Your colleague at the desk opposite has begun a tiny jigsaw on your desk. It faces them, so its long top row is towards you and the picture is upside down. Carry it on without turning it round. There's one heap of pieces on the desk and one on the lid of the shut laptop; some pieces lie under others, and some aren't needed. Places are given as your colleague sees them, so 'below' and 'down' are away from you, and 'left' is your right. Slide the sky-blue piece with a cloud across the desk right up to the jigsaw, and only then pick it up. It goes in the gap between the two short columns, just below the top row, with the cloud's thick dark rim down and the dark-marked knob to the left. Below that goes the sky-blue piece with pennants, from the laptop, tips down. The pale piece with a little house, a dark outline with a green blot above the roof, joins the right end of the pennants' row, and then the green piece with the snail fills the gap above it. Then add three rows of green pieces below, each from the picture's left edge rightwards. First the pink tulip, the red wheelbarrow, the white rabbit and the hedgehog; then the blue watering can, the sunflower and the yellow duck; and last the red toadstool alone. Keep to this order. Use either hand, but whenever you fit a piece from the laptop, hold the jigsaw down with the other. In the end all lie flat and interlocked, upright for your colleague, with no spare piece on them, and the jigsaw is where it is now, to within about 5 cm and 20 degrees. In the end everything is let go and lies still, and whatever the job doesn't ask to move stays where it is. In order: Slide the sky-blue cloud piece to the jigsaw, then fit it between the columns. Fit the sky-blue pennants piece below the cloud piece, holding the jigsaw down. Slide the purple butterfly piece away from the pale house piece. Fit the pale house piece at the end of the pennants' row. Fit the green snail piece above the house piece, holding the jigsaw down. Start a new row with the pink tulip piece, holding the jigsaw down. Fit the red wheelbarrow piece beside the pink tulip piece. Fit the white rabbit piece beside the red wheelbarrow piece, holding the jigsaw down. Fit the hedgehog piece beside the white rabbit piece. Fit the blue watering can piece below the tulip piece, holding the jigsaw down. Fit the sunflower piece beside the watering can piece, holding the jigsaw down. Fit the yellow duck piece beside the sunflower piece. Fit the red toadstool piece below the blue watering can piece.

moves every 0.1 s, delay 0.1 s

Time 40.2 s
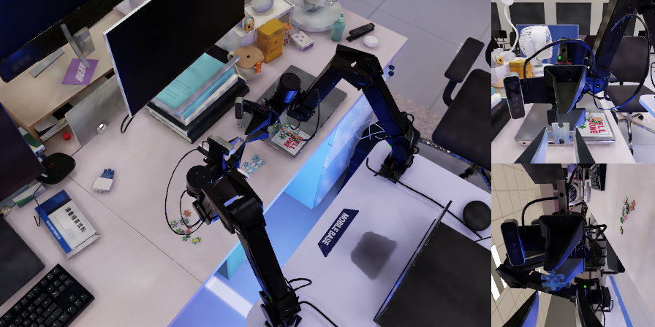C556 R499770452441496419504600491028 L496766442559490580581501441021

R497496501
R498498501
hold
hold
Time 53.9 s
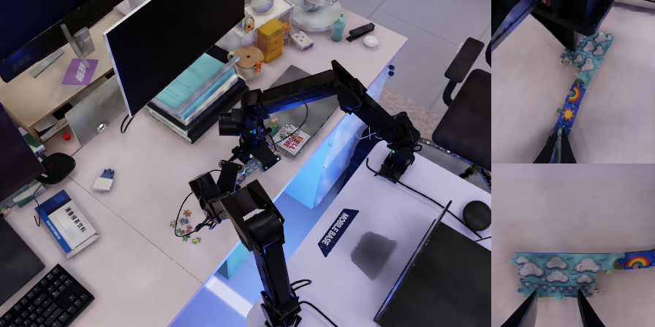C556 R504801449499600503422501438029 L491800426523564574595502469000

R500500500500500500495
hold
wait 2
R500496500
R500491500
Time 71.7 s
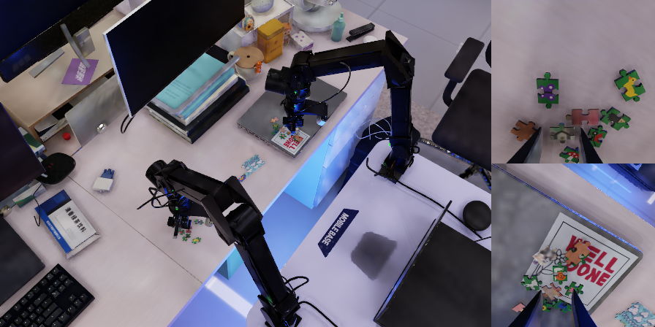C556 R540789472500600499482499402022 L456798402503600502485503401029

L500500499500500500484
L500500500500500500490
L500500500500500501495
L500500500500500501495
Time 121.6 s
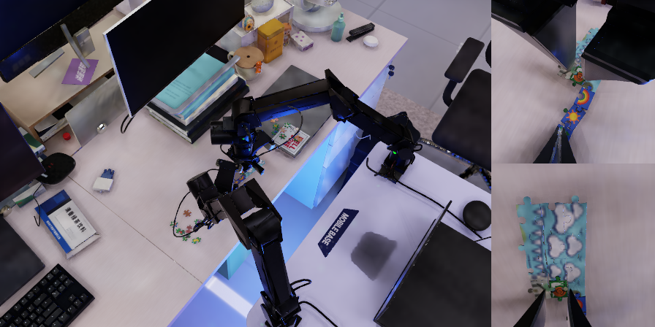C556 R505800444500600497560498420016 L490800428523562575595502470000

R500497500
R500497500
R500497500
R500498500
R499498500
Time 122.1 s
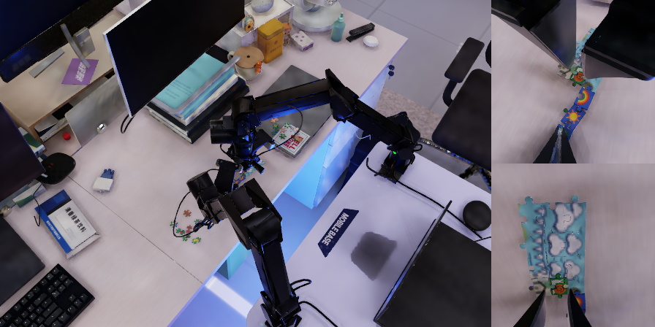C556 R505799444501600497560498420016 L490800428523562575595502470000

hold
hold
hold
hold
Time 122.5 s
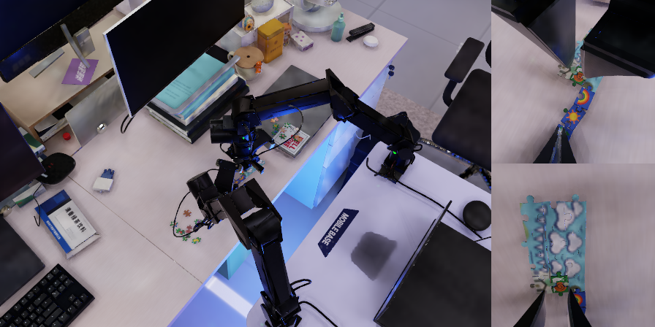C556 R505799444500600497560498420016 L490800428523562575595502470000

R505493504501498500510
R510487509501496500511
R524485523501493500507
R535489534501489500500
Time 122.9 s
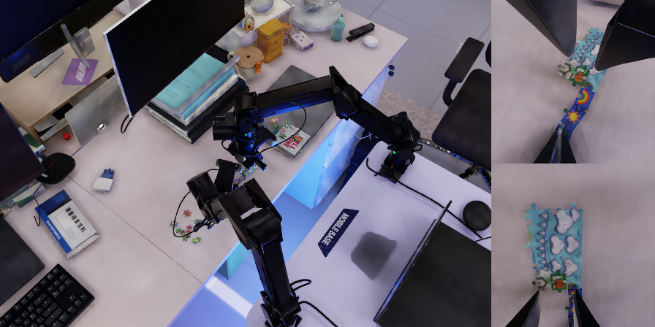C556 R507796446500600497562498421026 L490800428523562575595502470000

R545494546501487500500
R548497550502485501500
R546501546502485501500
R541504542502485501500
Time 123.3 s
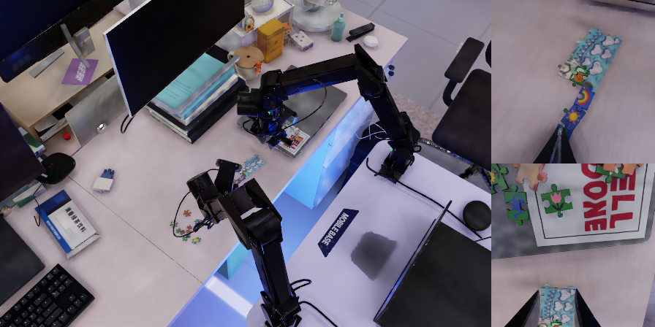C556 R526792464502600498571497430026 L490800428523562575595502470000

R526507529501487501500
R516509519501490501500
R506508507501494501500
R502504502501497500500
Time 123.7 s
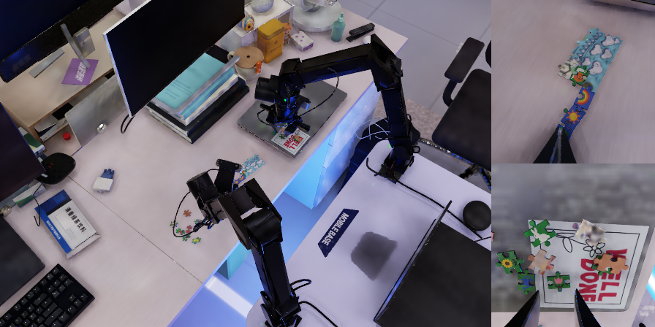C556 R536794474501600498579498439026 L490800428523562575595502470000

R499502501
hold
hold
hold
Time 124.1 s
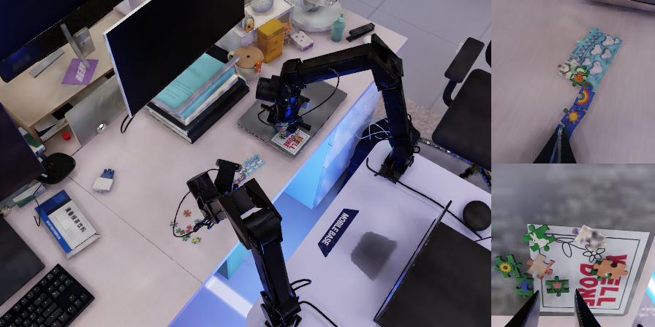C556 R536794475501600498580499440026 L490800428523562575595502470000

hold
hold
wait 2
R500503500500499500500
R499506500
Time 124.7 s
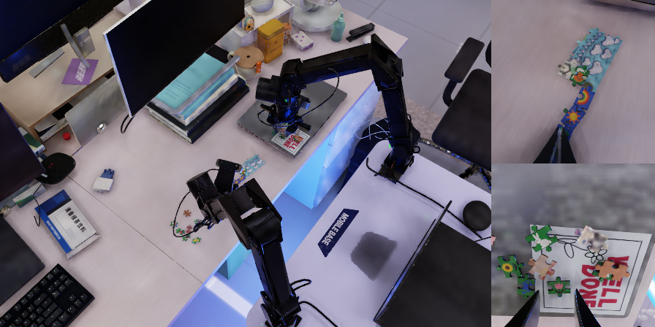C556 R536795475500600499580499440026 L490800428523562575595502470000

R499508500
R501509499
R501505499
R501502500
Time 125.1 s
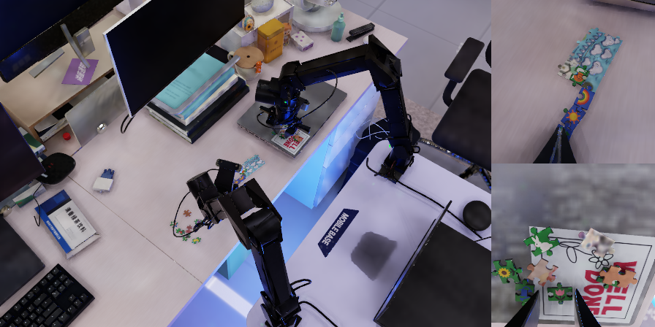C556 R535797475500600499581499441026 L490800428523562575595502470000

hold
hold
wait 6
R500501499500499500486
R500500499500499500486
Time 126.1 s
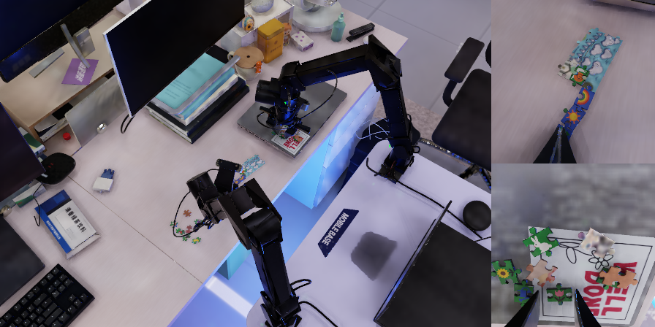C556 R536797475500600499581499441024 L490800428523562575595502470000

R499500500500500501491
R498500501500500501495
R498500501500500501495
R498500500500500501495
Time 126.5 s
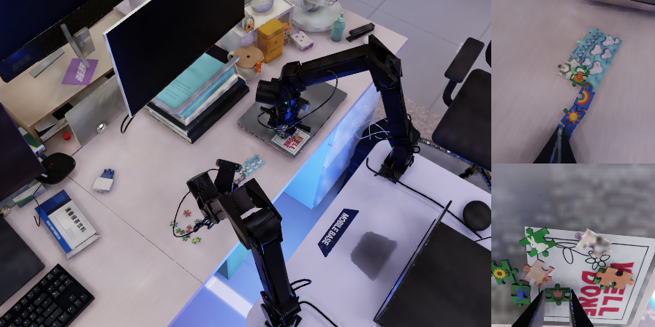C556 R536797475501600499581499442019 L490800428523562575595502470000

R498500500500500501505
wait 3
R498498500
R498496500
R498492500
R499489500
R499488500500489500500
R499488499500478500500
R498489498500468500500
R497491497500463500500
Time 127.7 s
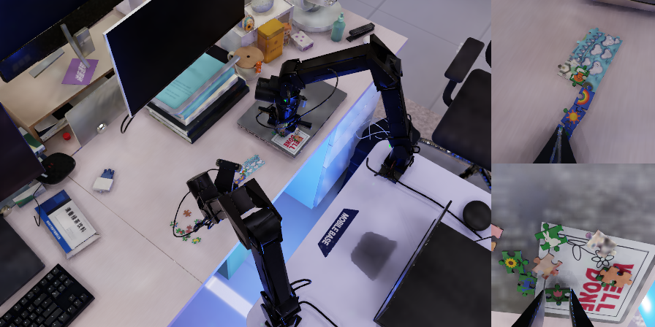C556 R535795476501600499590499456019 L490800428523562575595502470000

R495492496500458500500
R494493494500454499500
R492494493499450499500
R491494493499447499500
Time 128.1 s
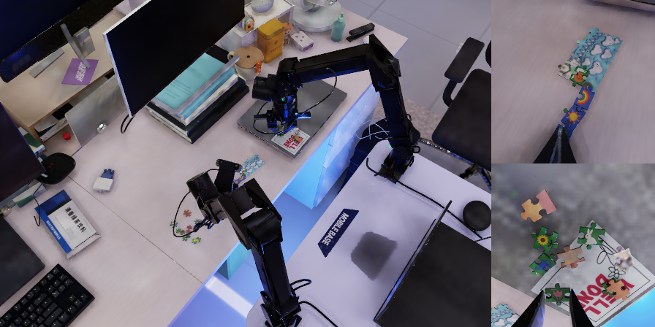C556 R531793478501600499600499506019 L490800428523562575595502470000

R490494492499444499500
R489495490499442499500
R487496489500440499500
R486496489500439499500
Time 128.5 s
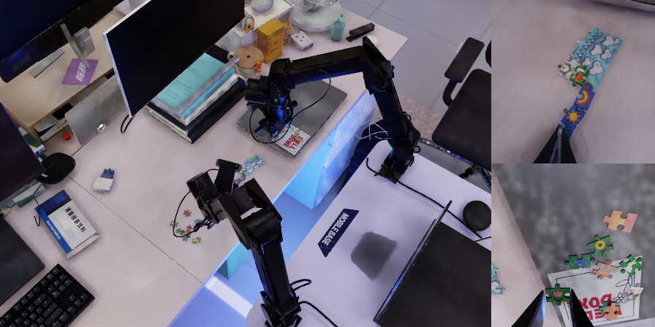C556 R523792477503600499574499568019 L490800428523562575595502470000

R485496489500437499500
R486497490500437499500
R486498490500436499500
R485498490500436500500
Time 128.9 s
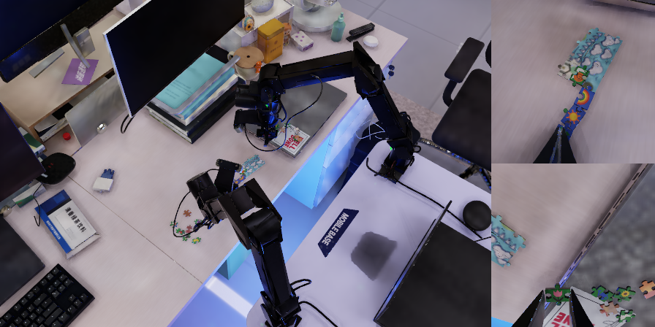C556 R514792472504600501506499600019 L490800428523562575595502470000

R485498489500437500500 L500502499
R486498489500438500500
R487499490500439499500
R487500490500440500500
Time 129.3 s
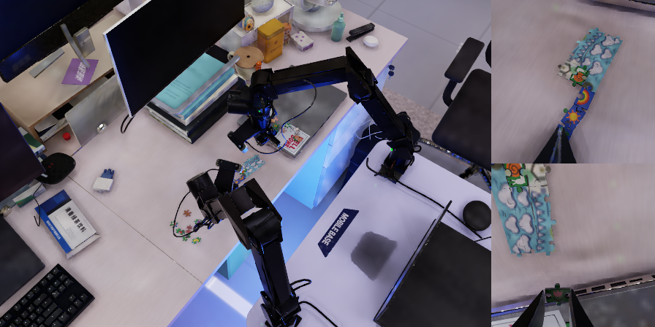C556 R506793465502600503435500576019 L490800428523562575595502470000

R489501491500442500500
R489501491499444500500
R490501493499447500500
R492502493499450500500
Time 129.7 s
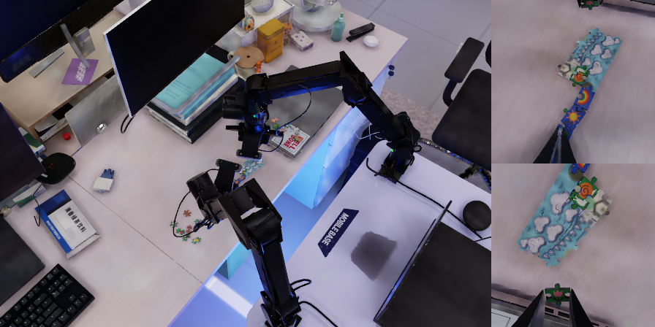C556 R503795459501600503401501516019 L490800428523562575595502470000

R494503493499454500500
R494504493499457501500
R496504495498462501500
R498505495498465500500
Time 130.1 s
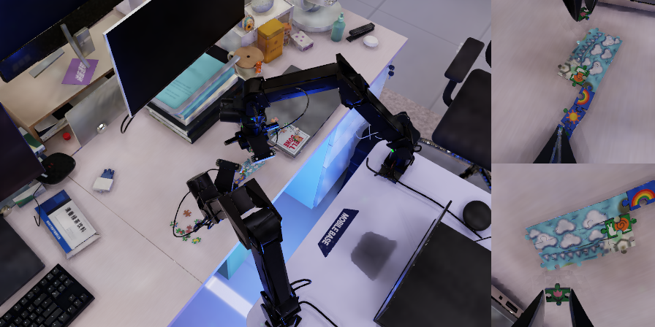C556 R504797456499600503407500462019 L490800428523562575595502470000

R502505496498478500500
R504503496499490500500
R503499496
R500494497
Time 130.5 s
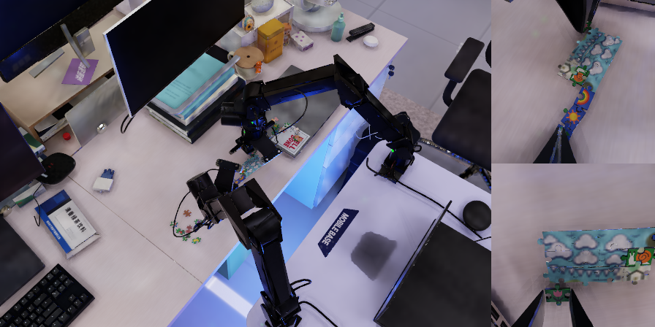C556 R506801456500600501419501441019 L490800428523562575595502470000

R499493497
R500493497
R500493497
R500493496
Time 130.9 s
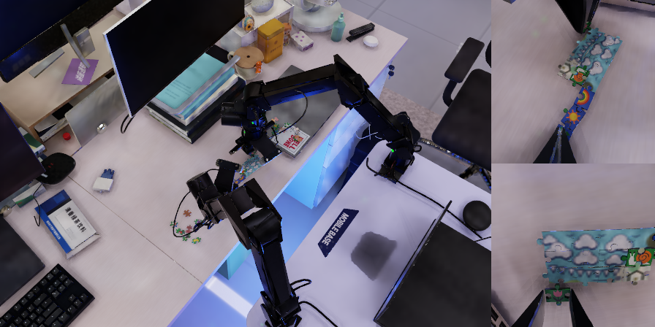C556 R506801456500600502419501441019 L490800428523562575595502470000

R500495497
R500497497
R500498499
hold
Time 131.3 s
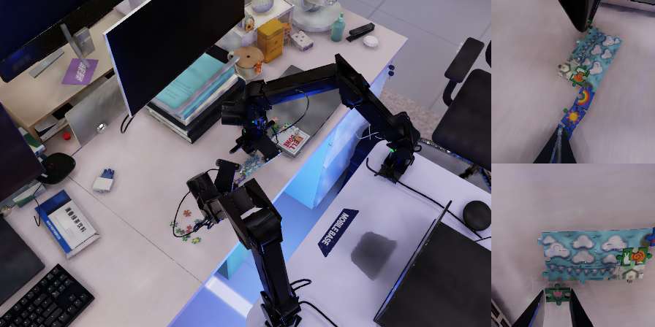C556 R506800455499600501419500441019 L490800428523562575595502470000

L500501499
hold
L500502499
R499503500500500500507 L500502499
R497506500500499500500
R498505500
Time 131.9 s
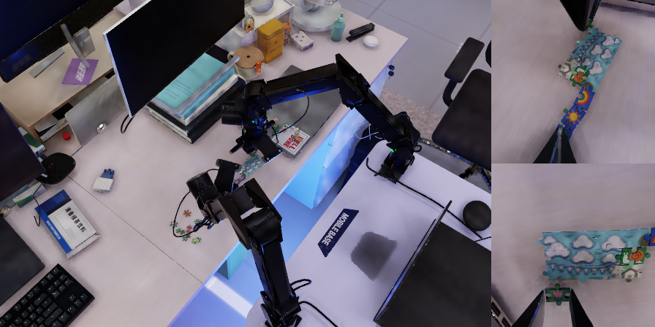C556 R506799455499600501420500441019 L490800428523562575595502469000

R499505500
R500506500
R500507500
R500507500
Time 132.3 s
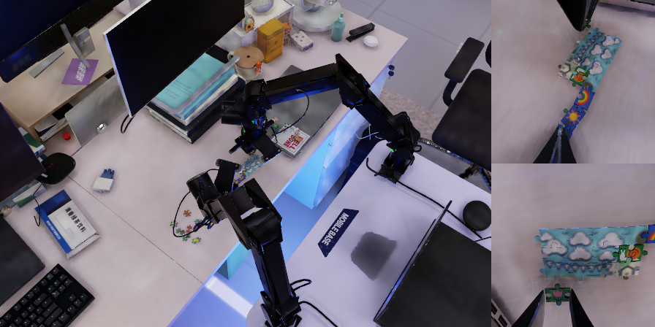C556 R505799455498600501420499440019 L490800428523562575595502469000

R501505500
R501504500
R501504500
R501503500
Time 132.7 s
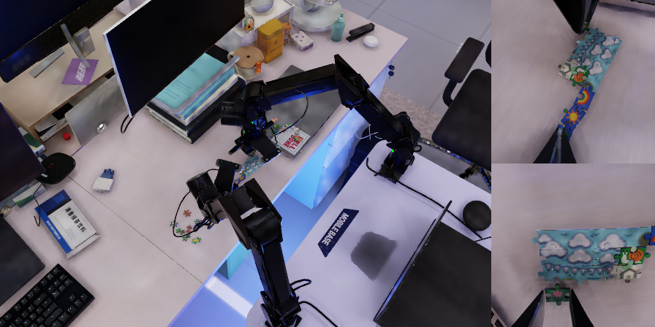C556 R505800455498600501420499440019 L490800428523562575595502469000

R501502500
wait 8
R501499500
R501498501
R501498501
R501498500
R501498500
R500497501
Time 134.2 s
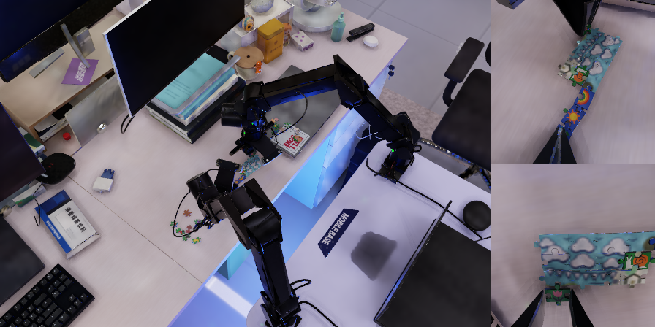C556 R506801455499600501420500440019 L490800428523562575595502469000

R499497501
R499497500 L500502499
R499497500
R499498500
R499498500
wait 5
R500500500500500500514
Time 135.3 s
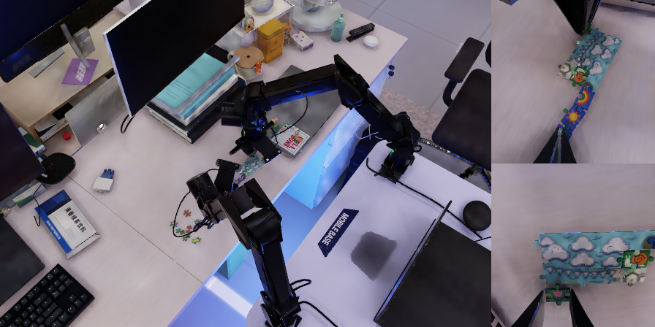C556 R506801455499600501420500440019 L490800428523562575595502469000

hold
R500500500500500500496
R500500500500500500491
R500500500500500500495
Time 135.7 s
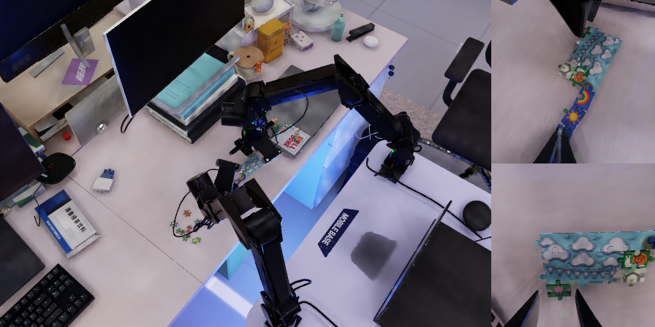C556 R506801455499600501420500440024 L490800428523562575595502469000

hold
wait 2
R500496500
R500492500
R500493500
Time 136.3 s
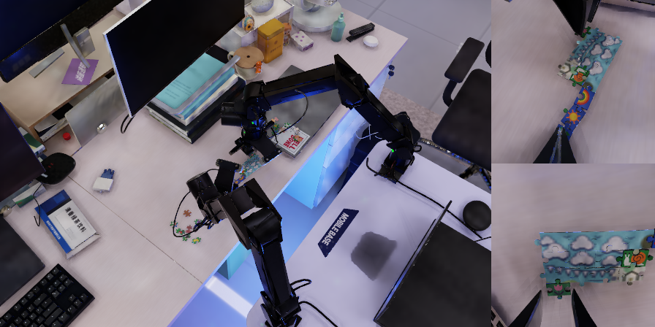C556 R505800455499600501420500440022 L490800428523562575595502470000

R501497500
hold
hold
hold
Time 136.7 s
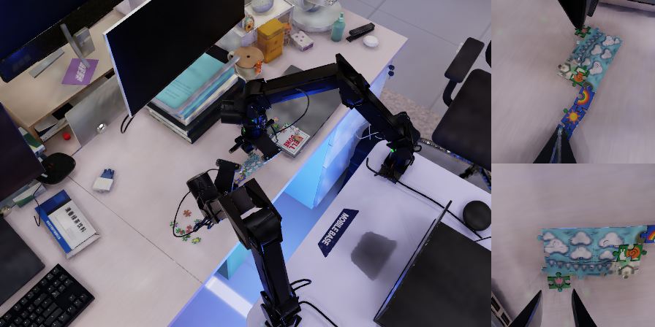C556 R505798455499600501420500440022 L490800428523562575595502470000

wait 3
L498498502501500502500
L496494504503500504500
L494490507506499505500
L492486510508499506500
L493484510508499506500
L495483508507500504500
L499483507506502502500
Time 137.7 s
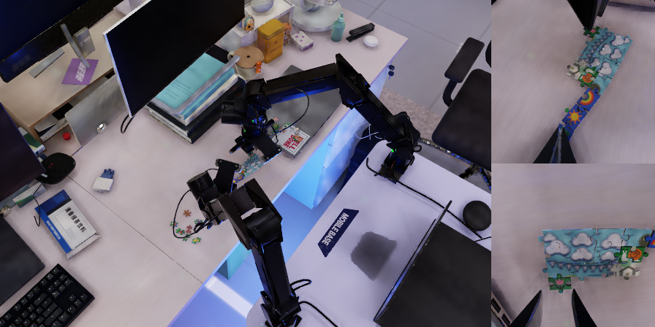C556 R506799455499600501420500440022 L488800428518561577596508472000

L500484507506502501500
L500486507506502501500
L500486508506502502500
L500485508506502502500
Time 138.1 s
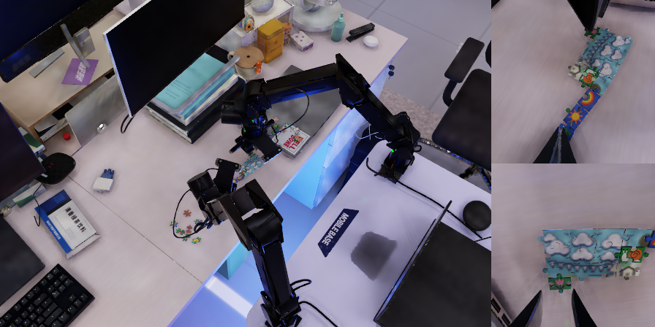C556 R506799455499600501420500440022 L488799428517561577596508472000

L500485508506502501500
L500488506505502501500
L501493504503502500500
L501496502
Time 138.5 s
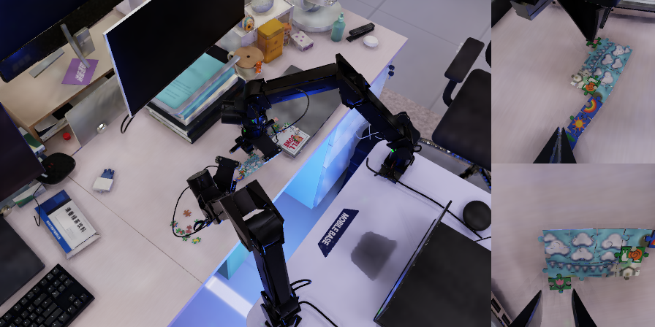C556 R506799455499600501420500440022 L487797430517559579595510472000

L501498501
hold
R505488505499505500500 L498496497498495501522
R510476510499509500500 L495492494495491501522
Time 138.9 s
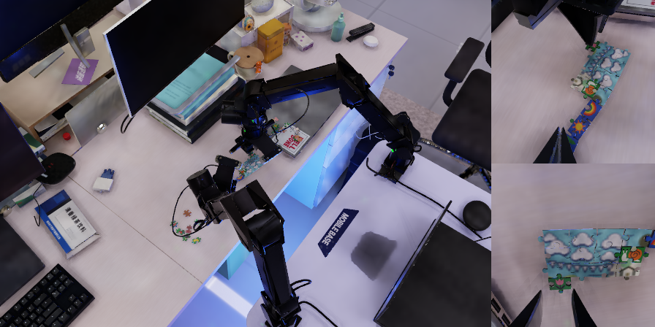C556 R506798455499600501420500440022 L488796430517558580595511472003

R527473525499519499500 L487493484487480501516
R541478538500527499500 L480497475480471500500
R554487550500534498500 L470501463474461497500
R558492555500537499500 L464504454471455494500
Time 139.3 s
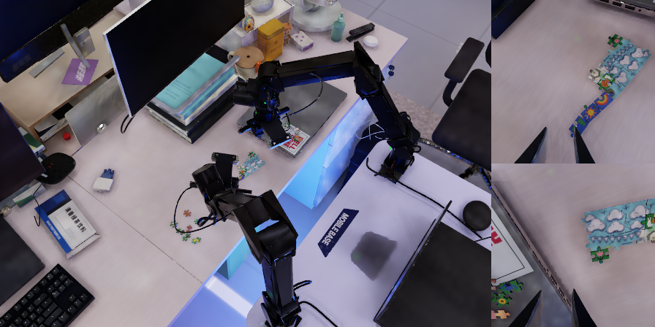C556 R516789465499600500408499461022 L484791425497569572599510494021

R553498552500535500500 L458507446469451489500
R547501546500533500500 L457508441469449485500
R531507531500525500500 L458511441472449481500
R519510519500518500500 L464514442474451478500
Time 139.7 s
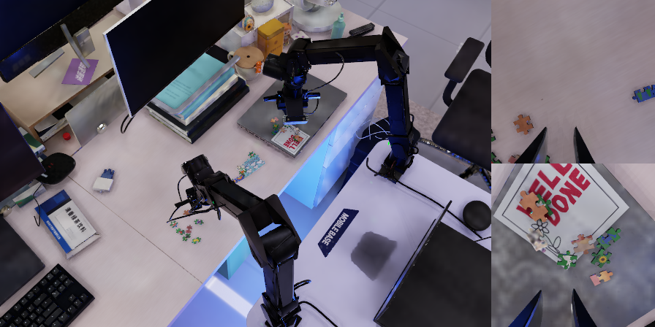C556 R534788485501600500400501503022 L471788410476590536588504548021

R507507508500509501500 L472516450480457478500
R502503503500504501500 L478517457484462480500
L488518471488473484500
L495519481492481488500
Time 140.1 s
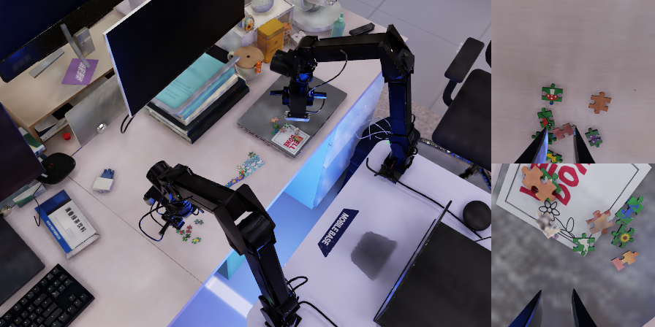C556 R537789489500600501401500514022 L459792397490599505553501585021

L502513490495490493500
L502506493497496497500
L501502495497499499500
L501502495
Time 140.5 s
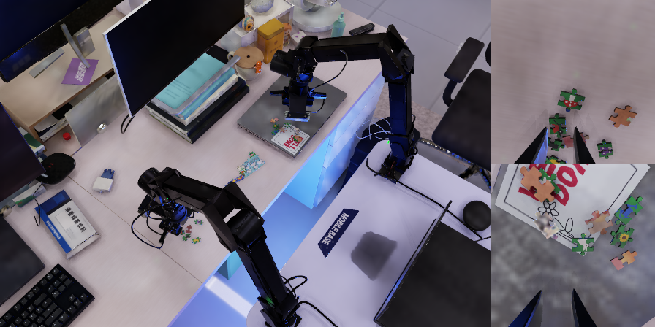C556 R537789489500600500401500515022 L458795395497600501542500591021

L501502495
L502503494497499499500
L501502496
L500501497
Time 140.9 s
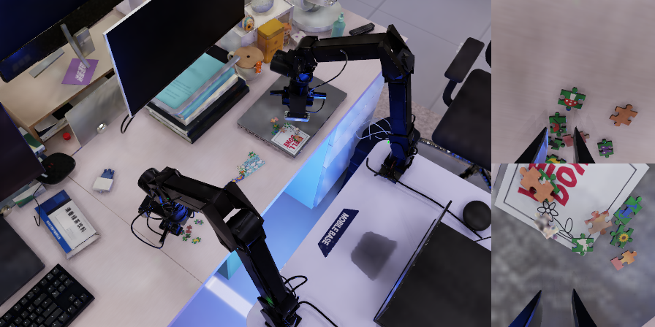C556 R537789489500600500401500515022 L458795395498600501542500591021

L500501498
hold
hold
hold
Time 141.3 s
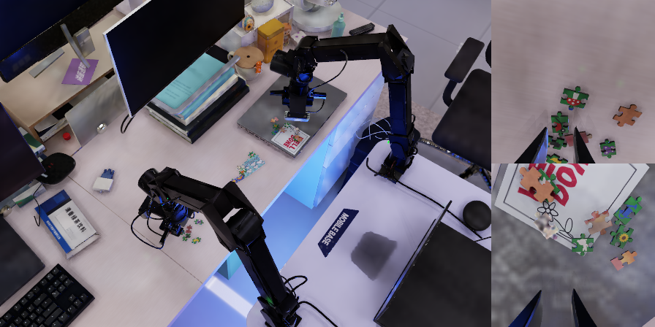C556 R537789489500600500401500515022 L458796394498600499542501591021

hold
L500502499
L499505499500501501500
L499507500
L499508500
L500505500
L500502500
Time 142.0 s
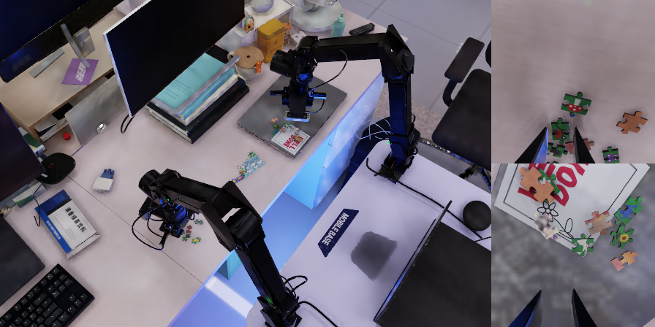C556 R537789489500600500401500515022 L458798394498600499542502591021

hold
hold
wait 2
L500501500500500500488
L500501500500500500488
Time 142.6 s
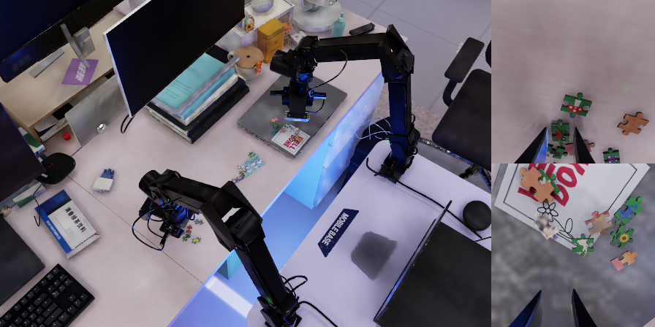C556 R537789489500600500401500515022 L458798394498600499542502591019

L500501500500500500492
hold
hold
hold
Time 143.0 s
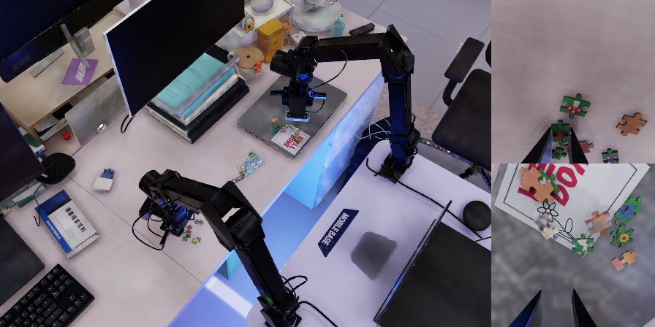C556 R537789489500600500401500515022 L458798394497600500542501591013

L500500499500500500505
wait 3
L501498500
L501496500
L500493499
L500489499
L503485504500497500500
L504482509501495500500
L513483519501488500500
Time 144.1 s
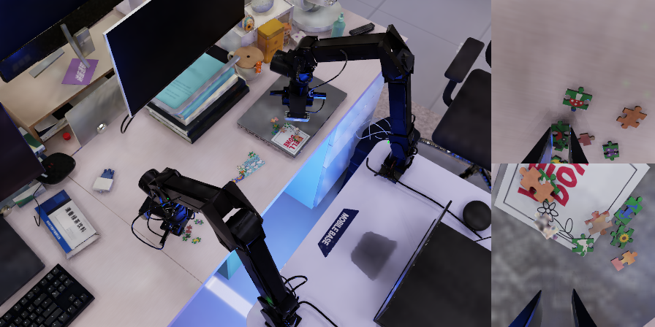C556 R537789489500600500401500515022 L458796394498600498541503591013

L521484529501483499500
L532486543502476499500
L538489552502472499500
L547494560501468498500
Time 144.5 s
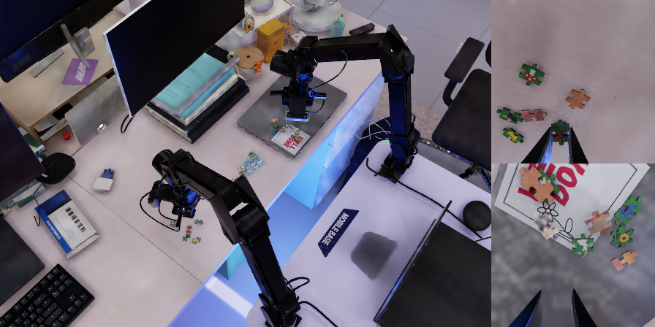C556 R537789489500600500401500515022 L467791407498600498521502598013

L551495565501465498500
L553497567501463498500
L553498566501463498500
L548499560501465498500
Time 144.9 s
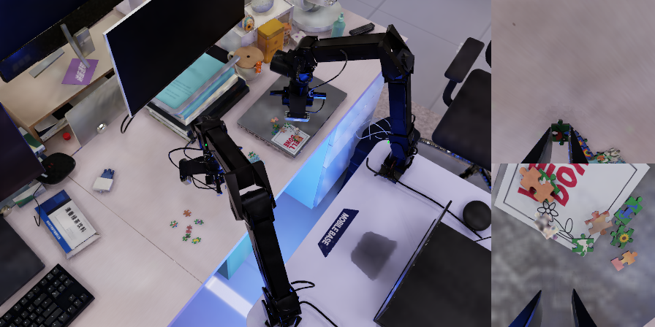C556 R537789489500600500401500515022 L486790434499600499483501599013

L544500554500466498500
L535502542500470498500
L529504531500474499500
L517505518499481499500
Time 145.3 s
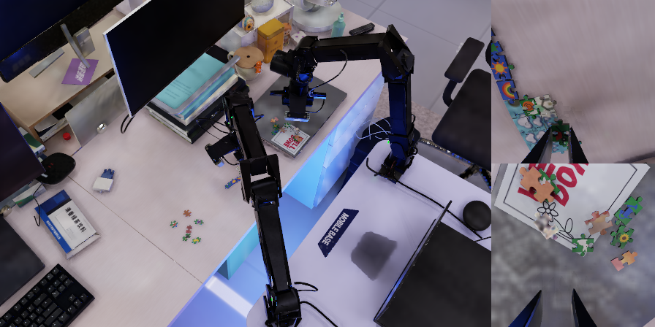C556 R537789489500600500401500515022 L501792455500600500449500586013

L509506510499486499500
L504504501499492499500
L502502497500496500500
L501498498
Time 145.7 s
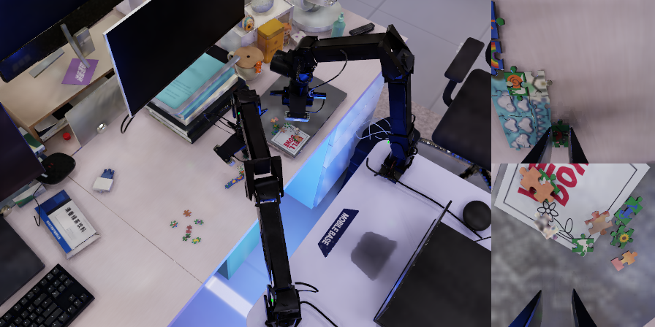C556 R537789489500600500401500515022 L504796459500600498437502577014

L500492502
L501493501
L501492501
L501492501
